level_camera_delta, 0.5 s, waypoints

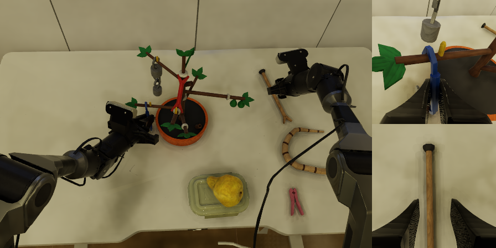R 300 798 589, -14 85 50, 96 0 28, 37. L -79 794 475, 49 41 77, 87 -21 -44, 9. Camera 855, 2 86 50, 100 -3 0

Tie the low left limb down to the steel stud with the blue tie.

R500500500500500500502 L503501499514498500491
